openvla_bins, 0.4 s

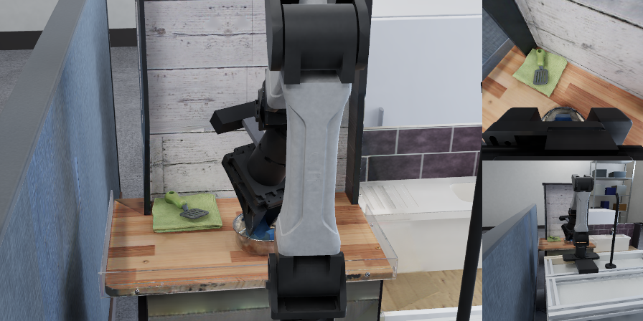R 27 98 1141, -33 56 76, 82 -24 53, 27. Camera 582, 0 -91 -41

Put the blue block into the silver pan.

129 128 128 129 128 127 146
